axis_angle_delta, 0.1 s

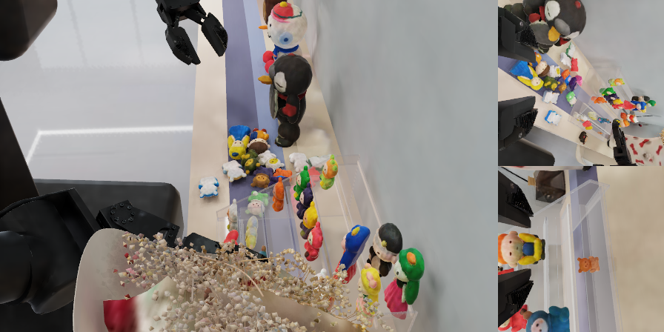R 366 -266 88, 88 -14 -46, 15 99 -1, 57. L 223 274 186, 51 -65 -56, -79 -62 0, 48. Camera 336 -638 681, -2 75 -66, 100 3 0

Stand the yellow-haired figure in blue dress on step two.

right position: -2.2 1.4 1.9; rotation: 0.78 0.59 -0.20 2.7; gripper: 5.8
left position: 0.0 0.0 0.0; rotation: -0.66 -0.75 0.08 0.1; gripper: 4.9
